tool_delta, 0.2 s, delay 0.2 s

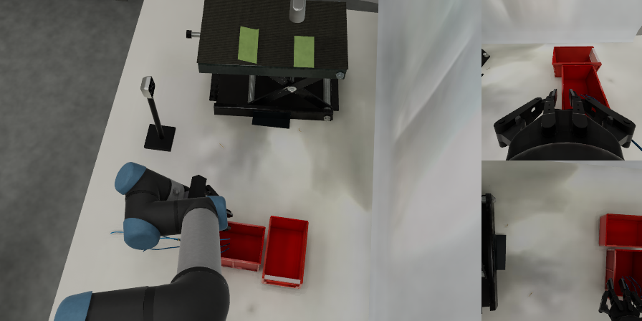R -42 1220 420, 73 67 -11, -15 0 -99, 27. Camera 1312, 0 90 43, 100 0 0

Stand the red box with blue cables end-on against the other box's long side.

R530502409500468499499
